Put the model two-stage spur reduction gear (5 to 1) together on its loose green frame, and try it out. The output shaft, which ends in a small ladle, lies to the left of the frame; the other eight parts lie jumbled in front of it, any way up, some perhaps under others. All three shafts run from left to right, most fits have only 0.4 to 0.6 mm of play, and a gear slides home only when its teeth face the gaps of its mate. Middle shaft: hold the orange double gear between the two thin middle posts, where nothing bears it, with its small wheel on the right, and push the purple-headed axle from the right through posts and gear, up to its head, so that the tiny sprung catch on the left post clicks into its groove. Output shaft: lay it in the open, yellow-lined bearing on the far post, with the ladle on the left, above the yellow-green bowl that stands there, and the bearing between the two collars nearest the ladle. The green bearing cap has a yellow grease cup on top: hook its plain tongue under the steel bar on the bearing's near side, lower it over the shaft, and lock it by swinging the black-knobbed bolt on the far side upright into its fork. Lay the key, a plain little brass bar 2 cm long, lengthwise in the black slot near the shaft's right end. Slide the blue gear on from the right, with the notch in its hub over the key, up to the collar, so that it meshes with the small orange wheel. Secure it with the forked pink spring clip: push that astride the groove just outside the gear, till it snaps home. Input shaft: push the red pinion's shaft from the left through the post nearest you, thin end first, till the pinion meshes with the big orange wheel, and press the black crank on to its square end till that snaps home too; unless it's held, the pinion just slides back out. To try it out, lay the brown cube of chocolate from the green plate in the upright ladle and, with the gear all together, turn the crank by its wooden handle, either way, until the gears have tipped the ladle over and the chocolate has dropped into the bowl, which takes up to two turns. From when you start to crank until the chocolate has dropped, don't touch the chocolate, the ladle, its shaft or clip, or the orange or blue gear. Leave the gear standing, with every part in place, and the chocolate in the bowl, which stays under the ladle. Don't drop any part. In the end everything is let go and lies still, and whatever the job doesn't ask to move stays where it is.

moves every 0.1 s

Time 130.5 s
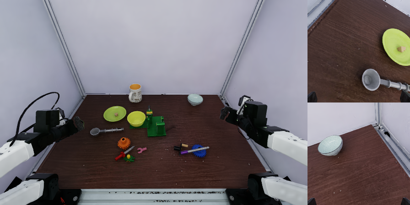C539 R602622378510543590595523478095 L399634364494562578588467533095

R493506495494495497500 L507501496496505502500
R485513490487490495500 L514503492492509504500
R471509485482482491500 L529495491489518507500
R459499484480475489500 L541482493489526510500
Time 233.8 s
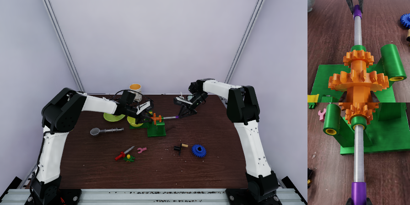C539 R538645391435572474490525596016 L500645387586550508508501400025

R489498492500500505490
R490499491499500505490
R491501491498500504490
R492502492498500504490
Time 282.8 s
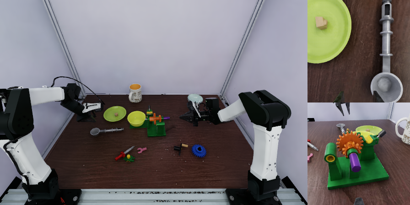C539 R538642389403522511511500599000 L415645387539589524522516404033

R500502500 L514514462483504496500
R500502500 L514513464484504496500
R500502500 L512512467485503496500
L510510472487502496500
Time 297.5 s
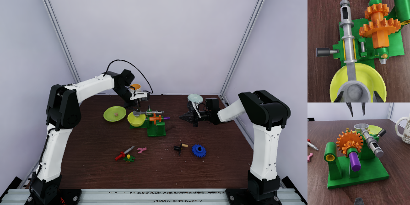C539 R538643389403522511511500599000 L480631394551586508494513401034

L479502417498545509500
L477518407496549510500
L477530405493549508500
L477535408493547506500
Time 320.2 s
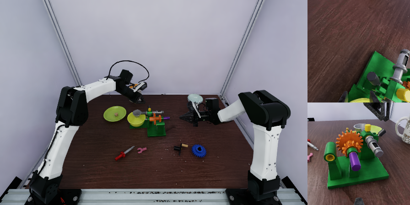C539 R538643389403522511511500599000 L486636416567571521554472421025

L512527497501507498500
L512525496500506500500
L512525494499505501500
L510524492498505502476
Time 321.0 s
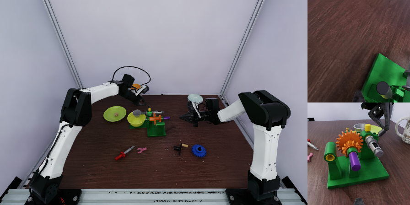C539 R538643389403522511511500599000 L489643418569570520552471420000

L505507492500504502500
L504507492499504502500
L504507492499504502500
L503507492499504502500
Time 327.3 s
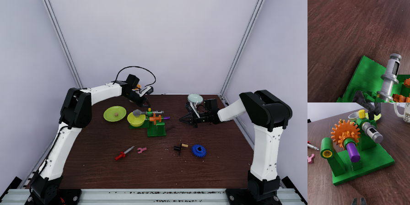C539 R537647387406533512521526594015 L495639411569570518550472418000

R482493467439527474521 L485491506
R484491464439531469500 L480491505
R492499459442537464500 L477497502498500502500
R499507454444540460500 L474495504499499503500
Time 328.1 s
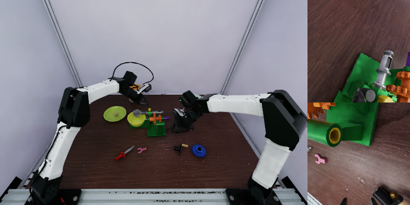C539 R527645360453588501587546517026 L492636410570570515548470417000

R525507458491543456500 L486494505
R525506463499540458500 L486494505
R525510470505535463500 L486494506
R523511475508530467500 L488493506
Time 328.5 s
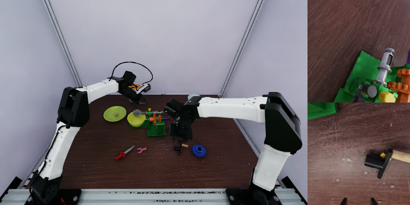C539 R528646346487599506598514487026 L490635411569571515548470418000

R521512481510523473500 L492494505
R518509486511518477500 L497495502
R514505492510512483500 L501496501
R511503496508508487500 L502496501
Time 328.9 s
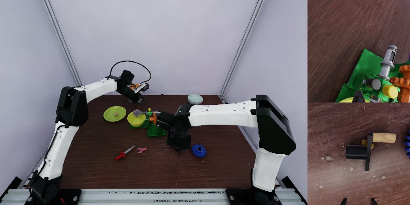C539 R530650340506599512596497474026 L488635411569571515549470418000

R510500501506505491500 L502497502
R509498503505503493500 L502498501
R508497503504502494500
R507497503504501495500
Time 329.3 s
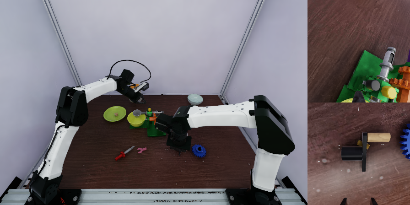C539 R531650340509599514595495470026 L488634412569571516548471418000

R507497503504501495500
R506497502503500495500
R505498502503500496500
R504499501502500497500
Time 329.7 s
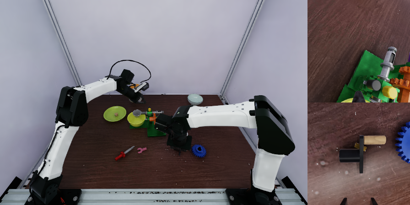C539 R532649340512598516595494470026 L488634412569571516549471418000

R503500501
hold
hold
hold
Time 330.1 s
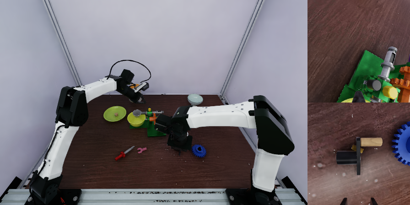C539 R533649341514598517595492470026 L488634412569571516549471418000

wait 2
R494506505503499503500
R490511510508499505500
R494523511509498505500
R501534508508498503500
R507537506505498501500
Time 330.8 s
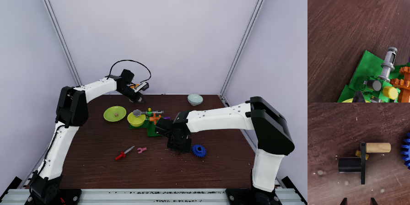C539 R533655342512597523595495470026 L488634412569571516549472418000

R506534507503499501500
R503527508
R504523509
R504516507501499500500
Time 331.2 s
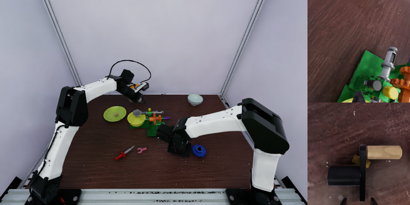C539 R534663342512596524595496470026 L488634412569571516549472418000

R506512506
R505509505
R505507504
R506506503
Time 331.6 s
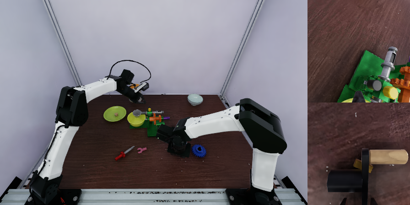C539 R534664343511596524595496470026 L488634412569571516549472418000

R506505503
R507506502
R506504502
R503502502
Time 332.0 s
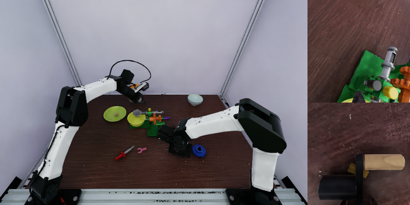C539 R535665343512596524596495471026 L488634412569571516549472418000

hold
hold
hold
R500500501500500500475
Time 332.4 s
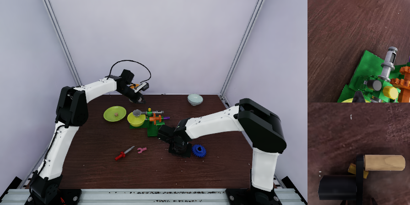C539 R535666344512596524596495472020 L488634412569571516549472418000

R500500500500500500475
R501500500500500500487
hold
R500500498500500500495
R500500498500500500495
R501500497
R502499497499500499495
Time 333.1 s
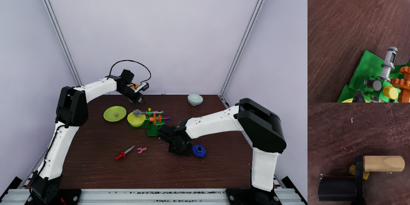C539 R535666344512596525596496471006 L488634412569571516549472418000

R505494495498500498495
R508489493497500496495
R504478490494493497495
R499468488492487498495
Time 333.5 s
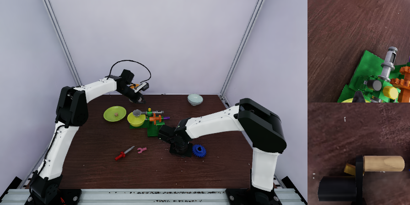C539 R538665343515596523596491473006 L488634412569571516549472418000

R489466483487470502495
R478468478483455507495
R479479470479444509495
R481488464478438509495
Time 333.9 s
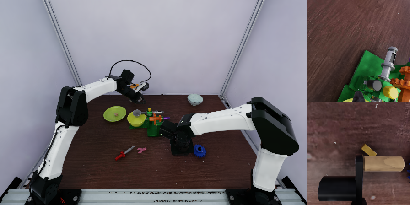C539 R535659339506599514599492511006 L488634412569571516549472418000

R486494463479441509495
R489498464482445510495
R488497470486455512495
R485495476489463513495
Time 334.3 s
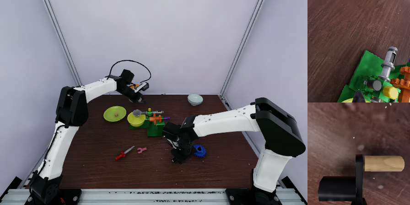C539 R535661330501600498583501556006 L488634412569571516549471418000

R484497484493474513495
R483501489495482512495
R487506492496489509495
R489507494497493507495
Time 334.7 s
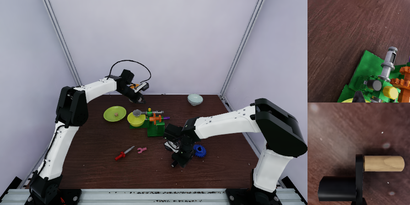C539 R534663328497600494571507570006 L488634412569571516549471418000

R490506495497496506495
R492505494497498504495
R492503495496498504495
R492501495496499504495
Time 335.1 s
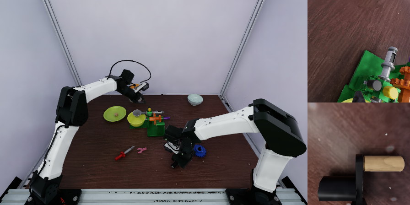C539 R534665328496600494570507571006 L488634412569571516549471418000

R492500495496499504495
R493500494496499503495
R493500493496499503495
R493500493496499503495
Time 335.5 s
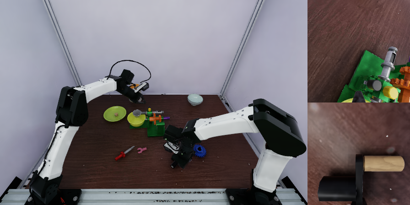C539 R533665328495600494570507571006 L488634412569571516549471418000

R494500494496499503495
R494500494496499503495
R495500495497499502495
R497500495497499501495
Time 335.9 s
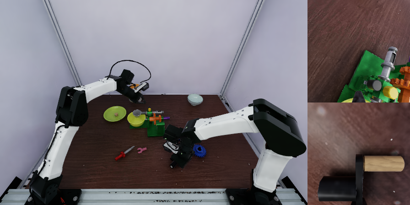C539 R532665328493600493570510571006 L488634412569571516549471418000

R498500496
R498500497
R498500497
R499500497
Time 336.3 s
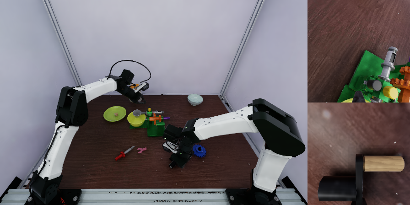C539 R531665328492599492569511571006 L488634412569571516549471418000

R501500497
R502501497
R502501498
R502501498
R502501498
R502501498
R502501498
R501501499500500500514
R501500499500500500509
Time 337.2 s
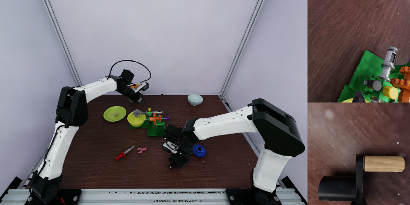C539 R531665326492599490569513571011 L488634412569571516549471418000

R500500500500500500508
R501497507504501500500
R501496511506501500500
R502496511506501499500
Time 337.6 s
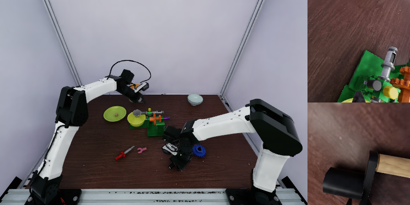C539 R531665324492599486568516572015 L488634412569571516549471418000

R505492510506501498500
R507488509505501498500
R505477511505501499500
R501466514506500501500
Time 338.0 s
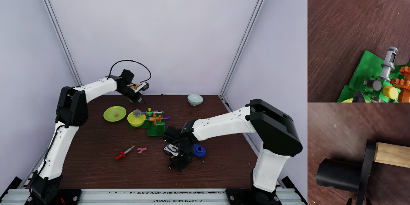C539 R533665323496599484568515572015 L488634412569571516549471418000

R490457527513500511500
R481452540520500521500
R488457547529500528514
R499465552535502533514
